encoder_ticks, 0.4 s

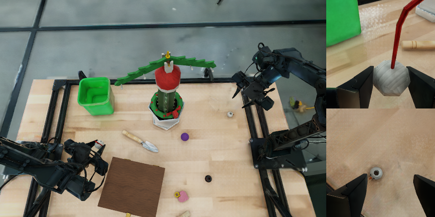R joints -81 89 60 -72 -29 -128, 202 -349 111, -24 45 -86, 75 65 13, 52. L joints -29 81 23 -27 -60 -84, 41 235 62, 74 -46 -49, -53 -85 0, 34. Camera -149 -7 843, 40 -2 -91, -3 -100 1
1121,3062,2725,1230,1720,596,52,1717,2974,2310,1745,1369,1090,34

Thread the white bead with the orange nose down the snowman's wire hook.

1136,3180,2719,1277,1774,583,52,1717,2974,2310,1745,1369,1090,22
